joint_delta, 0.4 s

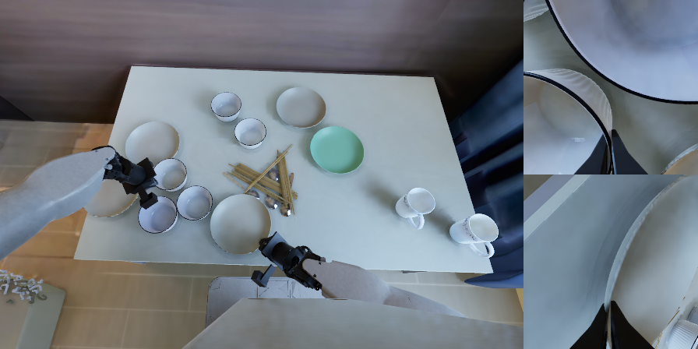R joints 2 -36 62 108 73 -11 33, 278 46 31, 41 51 -76, 46 60 66, 3. L joints 22 66 -59 -90 -46 -29 38, 460 399 53, 13 -21 -97, -51 82 -24, 4. Torso joints -442. Base. Head 0 67. Camera 159 60 841, 39 -1 -92, 1 -100 1

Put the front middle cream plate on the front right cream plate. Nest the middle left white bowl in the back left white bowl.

R501444477584473500558497 L501513507457535524547496 B500500500 E500501
